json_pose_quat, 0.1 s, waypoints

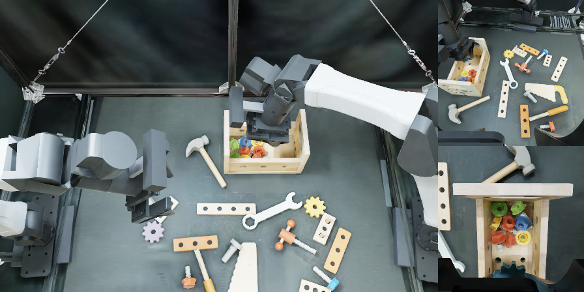R 234 -104 110, -2 23 -97, 100 2 -1, 49. L 35 130 249, 8 -74 -67, -99 -10 -1, 73. Camera -177 17 920, 43 2 -90, 2 -100 -2
{"right": {"position": [0.234, -0.104, 0.110], "rotation": [0.085, -0.697, -0.708, -0.075], "gripper": 0.049}, "left": {"position": [0.035, 0.130, 0.249], "rotation": [0.272, 0.677, -0.612, 0.305], "gripper": 0.073}}

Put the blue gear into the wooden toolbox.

{"right": {"position": [0.238, -0.127, 0.072], "rotation": [0.045, -0.701, -0.711, -0.038], "gripper": 0.008}, "left": {"position": [0.035, 0.131, 0.249]}}
